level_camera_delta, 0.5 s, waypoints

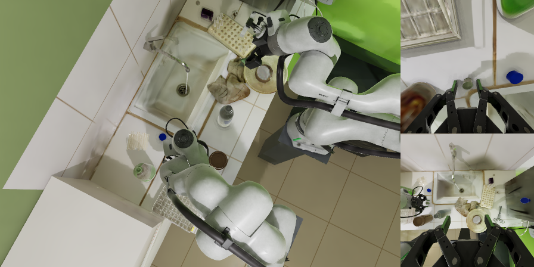R 170 1129 490, -41 88 22, 43 -2 90, 91. L -55 1510 183, 1 100 0, -82 1 57, 56. Camera 1526, 0 99 17, 100 0 0

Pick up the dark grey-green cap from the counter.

L498501502500500500457
